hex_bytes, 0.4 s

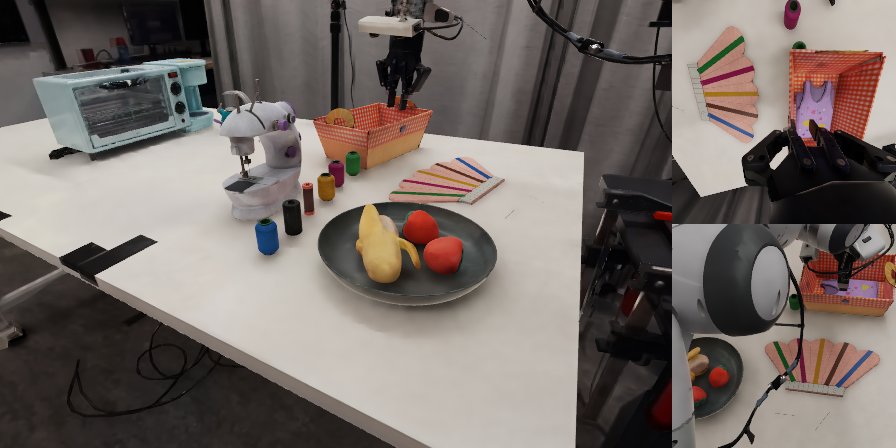R 138 184 904, -10 99 1, -72 -8 69, 30. Camera 320, -1 49 87, 100 3 0

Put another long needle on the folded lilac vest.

95739587C8EC7AA804A85
